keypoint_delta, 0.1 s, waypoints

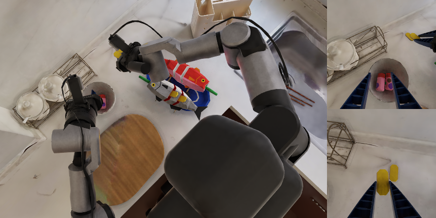R -171 999 429, -53 76 38, 56 -2 83, 25. L -279 917 248, -18 71 68, 97 0 26, 39. Camera 1240, 0 98 21, 100 0 0

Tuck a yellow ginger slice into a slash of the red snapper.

R496490507493489509483488500 L499500499506501502497501500
